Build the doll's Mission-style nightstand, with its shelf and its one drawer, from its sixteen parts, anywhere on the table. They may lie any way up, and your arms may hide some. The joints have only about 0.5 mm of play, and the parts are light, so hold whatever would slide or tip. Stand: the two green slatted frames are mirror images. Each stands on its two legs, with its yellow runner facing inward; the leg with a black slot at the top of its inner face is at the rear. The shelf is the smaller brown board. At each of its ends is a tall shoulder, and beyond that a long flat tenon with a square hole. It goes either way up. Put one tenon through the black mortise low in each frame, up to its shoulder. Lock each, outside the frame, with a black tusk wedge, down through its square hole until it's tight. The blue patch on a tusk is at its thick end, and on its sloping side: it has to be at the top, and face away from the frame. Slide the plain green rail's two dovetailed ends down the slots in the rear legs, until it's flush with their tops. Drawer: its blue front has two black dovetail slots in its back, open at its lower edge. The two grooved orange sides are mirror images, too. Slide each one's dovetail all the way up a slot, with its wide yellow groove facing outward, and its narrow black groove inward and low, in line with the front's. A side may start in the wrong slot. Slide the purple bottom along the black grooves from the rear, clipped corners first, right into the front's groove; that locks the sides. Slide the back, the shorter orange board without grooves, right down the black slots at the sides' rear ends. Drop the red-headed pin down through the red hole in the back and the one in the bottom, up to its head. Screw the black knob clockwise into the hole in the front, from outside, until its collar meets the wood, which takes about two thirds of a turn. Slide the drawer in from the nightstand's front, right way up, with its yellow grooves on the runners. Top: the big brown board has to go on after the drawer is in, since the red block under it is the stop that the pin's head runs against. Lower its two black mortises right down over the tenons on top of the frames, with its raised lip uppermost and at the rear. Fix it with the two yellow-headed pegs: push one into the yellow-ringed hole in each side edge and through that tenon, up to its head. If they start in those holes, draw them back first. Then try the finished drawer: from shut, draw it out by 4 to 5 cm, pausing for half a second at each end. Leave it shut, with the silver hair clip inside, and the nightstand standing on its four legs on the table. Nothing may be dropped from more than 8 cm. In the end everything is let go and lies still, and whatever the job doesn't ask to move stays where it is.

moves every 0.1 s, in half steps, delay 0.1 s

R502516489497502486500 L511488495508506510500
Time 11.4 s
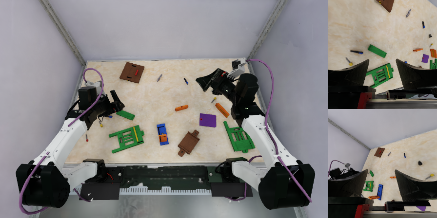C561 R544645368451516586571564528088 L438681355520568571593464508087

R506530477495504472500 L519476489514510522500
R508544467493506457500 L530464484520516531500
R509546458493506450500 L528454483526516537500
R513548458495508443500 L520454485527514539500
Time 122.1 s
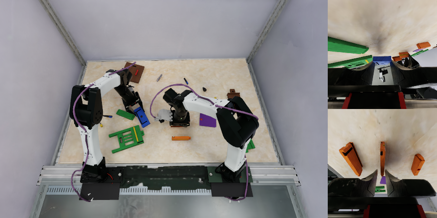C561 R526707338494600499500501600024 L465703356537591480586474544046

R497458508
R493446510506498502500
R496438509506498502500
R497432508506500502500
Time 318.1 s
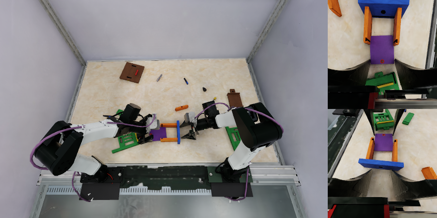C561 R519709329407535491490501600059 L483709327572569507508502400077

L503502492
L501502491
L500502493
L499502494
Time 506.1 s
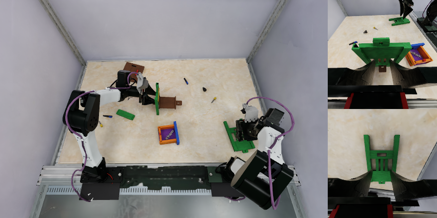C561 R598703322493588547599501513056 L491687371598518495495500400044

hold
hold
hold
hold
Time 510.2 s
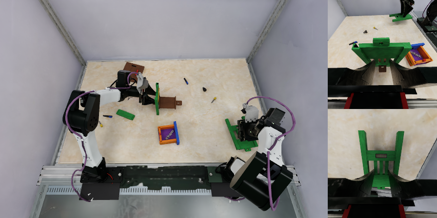C561 R598702322493588547599500514044 L491687371598518496495500400044

hold
R496472509500504507490 L489492505499498497490
R490446515501508513490 L478484512502496494490
R479428532499516526490 L471488514501496491490
R462432542498522539490 L462494518501494488490
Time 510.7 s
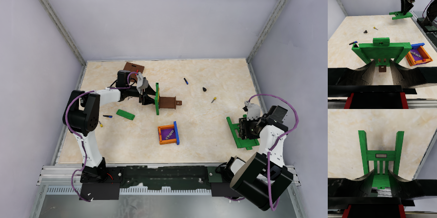C561 R599694325495587549599500511044 L490687371598517497497500400044

R439450544493526553490 L471494512503498488490
R428464543488528562490 L485494504504502491490
R426470542487530563490 L497494498503504492490
R428470546487530563490 L501494496503506492490
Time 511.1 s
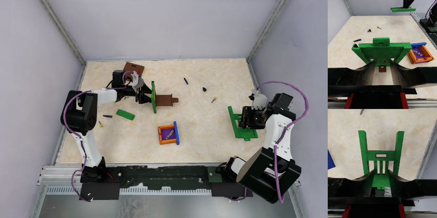C561 R594686332483586548598520498044 L486687374599516501501500400044

R427470548485530562490 L502494494503506492490
R424470548483530561490 L502494494503506492490
R423472550482530560490 L502494494503506492490
R422472549479530560490 L503494495502506494490
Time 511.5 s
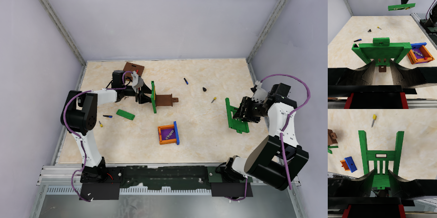C561 R588682339472584546591539485044 L486687374599515501501500400044

R423474547474530560490 L503494495503506495490
R423476547473528559490 L503496495502506497490
R424476545471528558490 L502500497
R423478543468528558490
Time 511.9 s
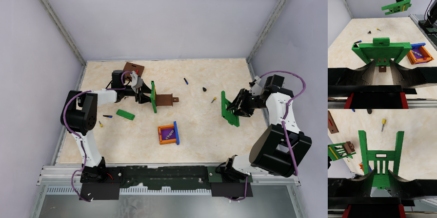C561 R580679347460581542577555469044 L486686373599513499499501400044

R422478541465526556490
R422480541463526555490
R420480540462526554490
R421482539460526553490
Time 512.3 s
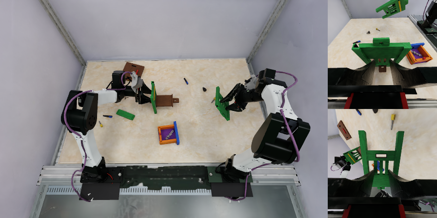C561 R571677354449577537560563452044 L486687373599512498498500400044

R422484537457524553490
R422484537455524552490 L501496503
R422488534454522551490 L501496503
R420490533453522548490 L501494503
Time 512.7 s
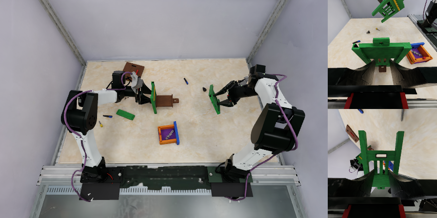C561 R561676361437572529540562432044 L486687372599513498498500400044

R420492533452520547490 L499494504
R420494533450520546490 L501496503
R420496533449520543490 L501496503
R420498533448520542490
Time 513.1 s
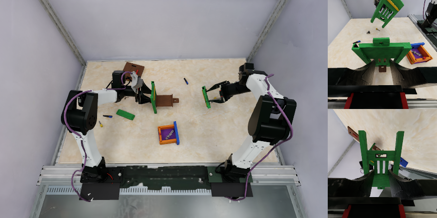C561 R552677365430568521526552418044 L486687373599513498498500400044

R418502532447518539490
R420504533447518539490
R418512529446516538490
R417514526445516535490
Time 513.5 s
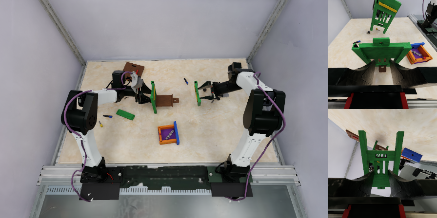C561 R542679370423563513513534407044 L486687373599513498498500400044

R437508518457512529490
R442508514463510526490
R449506512467508524490
R449510512470508523490
